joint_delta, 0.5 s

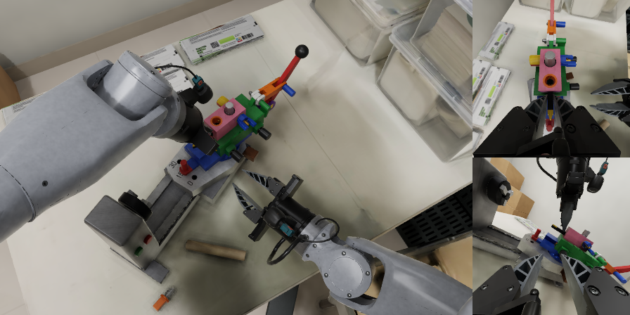R joints -118 -54 68 -112 -10 -6 -20, 386 -131 113, 95 31 -7, 30 -80 52, 30. L joints -8 -79 27 -72 -86 39 -21, 485 -101 155, 14 -43 -89, -96 -29 -1, 10. Camera 117 23 809, 41 -21 -89, -47 -89 0

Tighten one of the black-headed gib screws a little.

R518496506547481459479502 L500500500500500500500490
